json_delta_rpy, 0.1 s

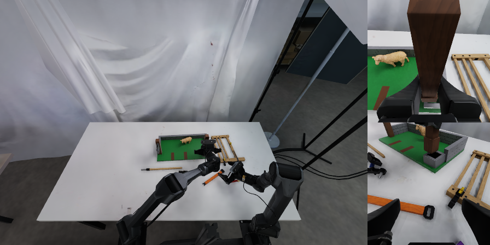R 323 -213 45, 62 60 -51, 70 -72 1, 100. L 449 -96 117, 84 7 -54, 6 -100 -2, 24. Camera -99 50 967, 66 -1 -75, -2 -100 -1

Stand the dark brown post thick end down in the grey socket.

{"left": {"position": {"x": -0.1, "y": -0.9, "z": -3.1}, "rotation": {"roll": -0.1, "pitch": -0.1, "yaw": -0.1}, "grip": 0.00}}
